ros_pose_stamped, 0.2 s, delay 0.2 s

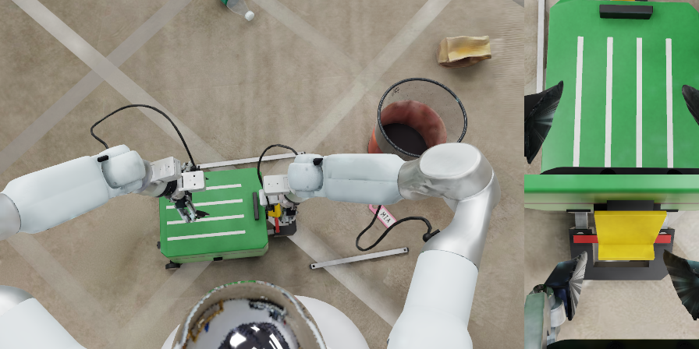R 412 -91 108, 0 19 -98, 100 0 0, 61. L 427 95 251, -1 -50 -86, -100 1 0, 92. Camera 99 -10 1425, 30 -3 -95, -10 -99 0
right_pose: {position: {x: 0.4119, y: -0.0911, z: 0.1084}, orientation: {x: -0.705, y: -0.702, z: -0.069, w: 0.069}}
right_gripper: {position: 0.0612}
left_pose: {position: {x: 0.4267, y: 0.0946, z: 0.2515}, orientation: {x: 0.681, y: -0.684, z: 0.182, w: 0.186}}
left_gripper: {position: 0.0922}

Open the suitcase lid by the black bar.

right_pose: {position: {x: 0.4132, y: -0.1568, z: 0.1916}, orientation: {x: -0.693, y: -0.691, z: -0.145, w: 0.143}}
right_gripper: {position: 0.0697}
left_pose: {position: {x: 0.4259, y: 0.0856, z: 0.2453}, orientation: {x: 0.684, y: -0.685, z: 0.177, w: 0.180}}
